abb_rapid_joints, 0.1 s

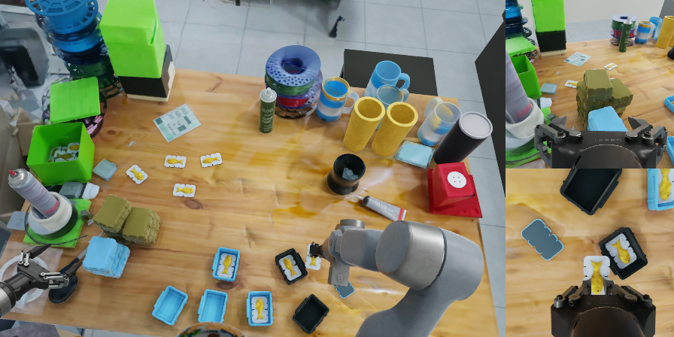R joints -99 -76 29 120 -9 9 2, 405 -218 75, 21 13 -97, 2 99 14, 21. L joints 131 -52 -110 -122 -52 35 52, 292 454 223, 75 -31 -59, -37 -93 2, 103. Camera 42 -43 1233, 48 3 -88, 10 -99 2
T_ROB_R: MoveAbsJ [-99.0,-75.9,29.4,119.7,-9.3,8.9,1.8], vmax, fine, tool0;
T_ROB_R: g_MoveTo 20.6;
T_ROB_L: MoveAbsJ [131.0,-52.3,-110.0,-121.9,-51.6,34.7,51.8], vmax, fine, tool0;
T_ROB_L: g_MoveTo 103.2;

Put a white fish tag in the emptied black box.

T_ROB_R: MoveAbsJ [-97.2,-76.7,28.8,123.5,1.2,10.3,-1.8], vmax, fine, tool0;
T_ROB_R: g_MoveTo 0.0;
